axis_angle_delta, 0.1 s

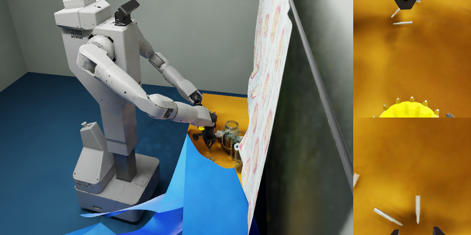R 604 16 46, 0 1 -100, -54 84 1, 21. L 520 164 75, 39 -77 -51, -89 -45 0, 45. Base. Camera 887 -1492 1303, -26 78 -56, 95 31 0

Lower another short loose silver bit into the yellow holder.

right position: -0.1 0.0 -0.5; rotation: -0.70 0.04 0.72 0.4; gripper: 2.1
left position: 0.0 0.0 0.0; gripper: 3.5
base: 0.0 0.0 0.0
